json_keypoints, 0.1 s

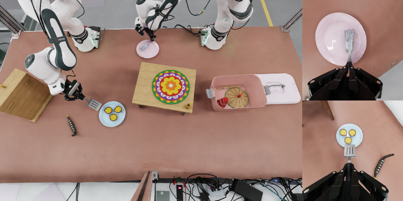R 513 -435 142, 13 27 -95, 90 -43 0, 20. L -27 21 46, -3 17 -99, -80 -60 -8, 6. Camera 869 35 1046, -34 -2 -94, 0 100 -2
{"right": {"points": [497.1, -467.7, 256.7, 494.9, -426.4, 142.3, 531.0, -443.8, 142.3]}, "left": {"points": [-24.0, 0.9, 164.0, -37.7, 13.5, 44.8, -16.9, 29.1, 46.9]}}

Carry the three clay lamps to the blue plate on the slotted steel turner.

{"right": {"points": [497.3, -467.8, 256.8, 504.1, -430.8, 142.5, 522.1, -439.5, 142.5]}, "left": {"points": [-22.6, 1.1, 161.0, -28.7, 14.8, 41.5, -12.1, 26.6, 43.8]}}
